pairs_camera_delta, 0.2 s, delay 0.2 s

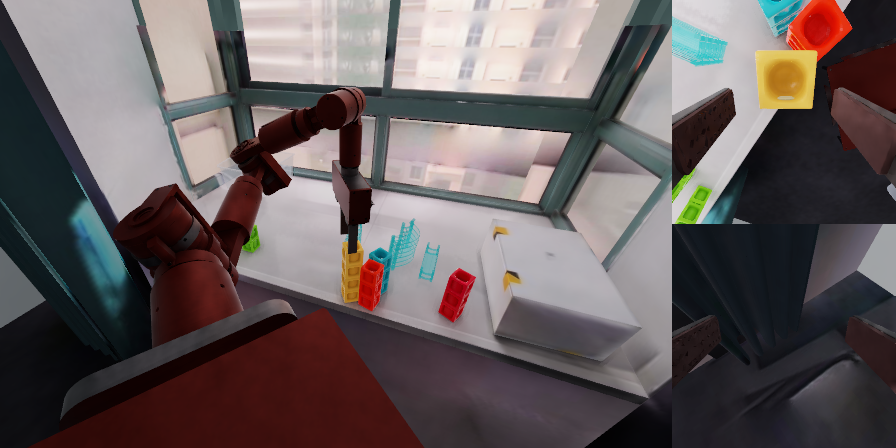R 688 637 289, 64 33 69, 53 47 -71, 94. L 30 35 652, 1 83 55, 21 54 -82, 69. Base. Head 58 33. Camera 589, 0 -84 -55

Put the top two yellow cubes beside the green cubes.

R: position x=+0 y=+0 z=+0 | L: position x=+0 y=+15 z=+10 grip=+1 | base forward=+0 left=+0 turn_left=+0.0 | head pan=-0.1 tilt=+0.0
